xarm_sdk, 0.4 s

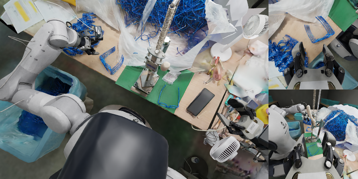R 336 -214 438, 17 98 -5, 98 -17 7, 59. L 335 414 153, 40 -30 -87, -67 -74 -5, 61. Camera 134 13 921, 16 11 -98, 57 -82 0
right.set_servo_cartesian([336.3, -214.0, 437.9, 123.2, -85.0, 137.1])
right.set_gripper_position(398)
left.set_servo_cartesian([335.2, 414.0, 152.8, -176.6, -29.6, -44.0])
left.set_gripper_position(411)

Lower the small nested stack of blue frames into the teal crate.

right.set_servo_cartesian([337.4, -305.7, 438.8, 172.9, -85.4, 82.7])
right.set_gripper_position(401)
left.set_servo_cartesian([326.6, 398.0, 131.7, -179.5, -15.1, -58.1])
left.set_gripper_position(407)
